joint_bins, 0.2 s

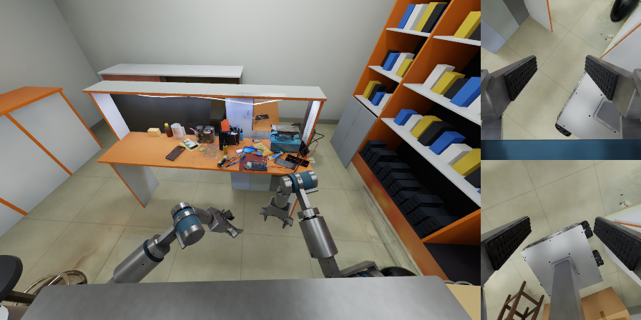R joints 123 -103 -100 -77 -11 106 37, 422 -165 108, 13 -5 -99, -42 -91 0, 82. L joints -93 -94 145 -108 -1 83 3, 404 19 133, 28 -43 -86, -85 -53 -1, 66. Torso joints 193. Base. Camera 56 2 876, 73 -1 -68, -2 -100 -1

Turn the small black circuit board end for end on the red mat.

128 128 128 128 128 128 128 225 128 128 128 128 128 128 128 186 128 136 129 128
